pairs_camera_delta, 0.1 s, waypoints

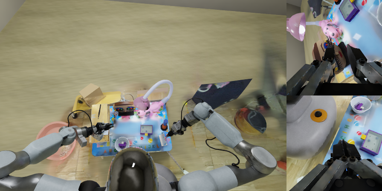R 156 272 1087, -65 62 44, -46 -78 43, 3. L -217 208 1131, 75 -10 65, -31 81 49, 22. Camera 1288, -1 -47 -88

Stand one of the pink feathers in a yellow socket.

R: position x=-1 y=+0 z=+0 rotation rx=-0.1 ry=-0.3 rz=+0.0 grip=-3 | L: position x=+0 y=+0 z=+0 rotation rx=+0.1 ry=+0.1 rz=+0.4 grip=+1
